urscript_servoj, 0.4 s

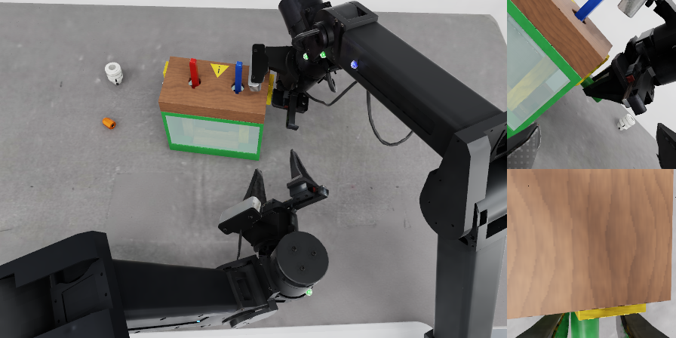R joints 24 122 109 -54 -3 -59, 461 -98 103, 30 21 -93, 95 -16 27, 26. L joints -71 117 59 50 -70 -55, 295 -74 138, 100 -3 -7, 4 -69 73, 70. Camera 1 4 704, 46 -7 -89, -4 -100 5
servoj([0.4161, 2.1231, 1.9103, -0.9460, -0.0511, -1.0307]) # right
rq_move(197) # right
servoj([-1.2373, 2.0487, 1.0344, 0.8779, -1.2226, -0.9563]) # left
rq_move(99) # left

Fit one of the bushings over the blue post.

servoj([0.4114, 2.1263, 1.9174, -0.9728, -0.0523, -1.0413]) # right
rq_move(194) # right
rq_move(98) # left
